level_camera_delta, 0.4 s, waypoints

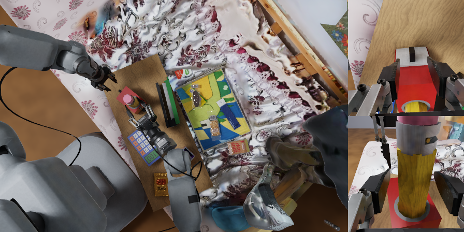R -183 1135 107, -59 26 77, 79 0 61, 55. L -272 1192 182, 25 95 -19, 63 0 78, 34. Camera 1390, -1 100 5, 100 1 0

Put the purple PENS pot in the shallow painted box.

R569489396468543499526 L500500500500500500499
